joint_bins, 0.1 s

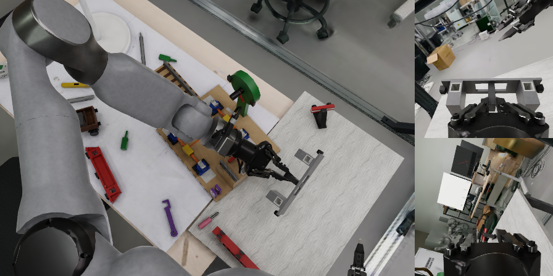R joints -106 76 38 122 79 -17 -14, 377 -173 145, 91 39 -11, 4 -37 -93, 33. L joints 143 37 -65 -107 -38 -25 -2, 418 39 121, 27 -85 -45, -89 -4 -45, 12. Camera 91 35 1016, 29 24 -93, 64 -77 0

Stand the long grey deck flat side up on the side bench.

128 128 128 128 128 128 128 98 131 127 128 128 115 127 131 0
